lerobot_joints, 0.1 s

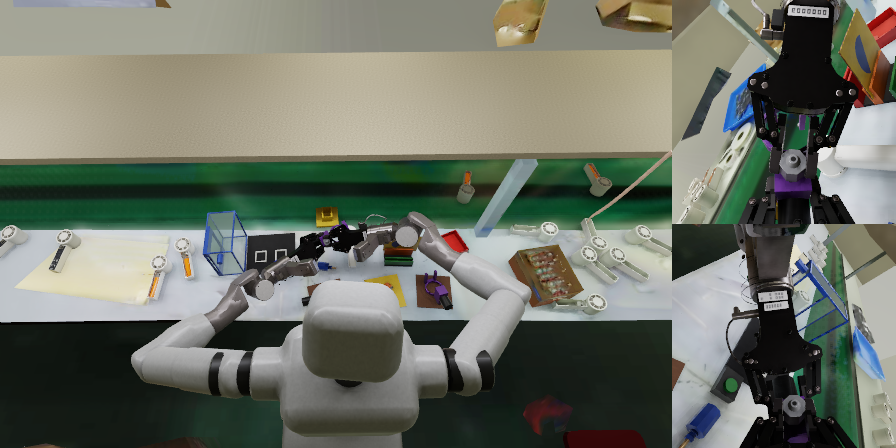R joints 60 42 -78 -88 12 -26 33, 438 45 182, 8 93 -37, 66 23 72, 19. L joints -18 56 52 -110 -2 -3 2, 456 64 156, 67 -72 -17, -61 -40 -69, 30. Camera -139 25 1234, 52 -1 -85, -1 -100 0
{"right_j1.pos": 59.8, "right_j2.pos": 42.4, "right_j3.pos": -77.6, "right_j4.pos": -87.9, "right_j5.pos": 11.9, "right_j6.pos": -25.6, "right_j7.pos": 33.1, "right_grip.pos": 28, "left_j1.pos": -17.9, "left_j2.pos": 55.7, "left_j3.pos": 52.4, "left_j4.pos": -110.2, "left_j5.pos": -2.3, "left_j6.pos": -2.5, "left_j7.pos": 1.9, "left_grip.pos": 43}

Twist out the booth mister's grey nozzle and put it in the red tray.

{"right_j1.pos": 64.3, "right_j2.pos": 39.5, "right_j3.pos": -78.4, "right_j4.pos": -84.4, "right_j5.pos": 13.0, "right_j6.pos": -27.1, "right_j7.pos": 40.9, "right_grip.pos": 0, "left_j1.pos": -22.5, "left_j2.pos": 57.8, "left_j3.pos": 52.0, "left_j4.pos": -109.9, "left_j5.pos": -3.0, "left_j6.pos": -3.0, "left_j7.pos": -7.2, "left_grip.pos": 0}
